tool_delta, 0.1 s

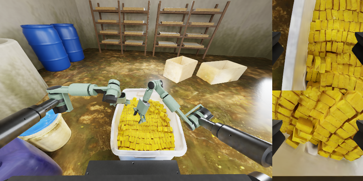R 22 652 460, -26 96 -10, 49 4 -87, 73. L -112 553 521, -3 91 42, 100 -1 9, 74. Base. Camera 1027, 1 61 79, 100 -2 0

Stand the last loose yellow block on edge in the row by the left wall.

R511513474493514479502 L500500500500500500502 B500500500
